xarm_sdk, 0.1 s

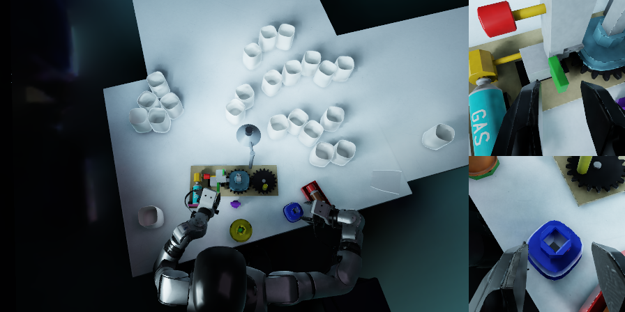R 233 -271 93, 27 72 -64, 94 -35 1, 49. L 305 55 73, 77 -27 -57, -33 -94 0, 31. Camera 77 -22 1150, 33 0 -94, -1 -100 0
right.set_servo_cartesian([233.0, -271.3, 93.2, 179.2, -49.9, 70.4])
right.set_gripper_position(522)
left.set_servo_cartesian([305.1, 55.3, 73.1, -179.7, -54.9, -19.8])
left.set_gripper_position(328)

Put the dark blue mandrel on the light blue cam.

right.set_servo_cartesian([233.8, -267.5, 82.4, 179.2, -49.7, 70.3])
right.set_gripper_position(529)
left.set_servo_cartesian([305.0, 55.3, 73.0, -179.6, -54.9, -19.8])
left.set_gripper_position(322)
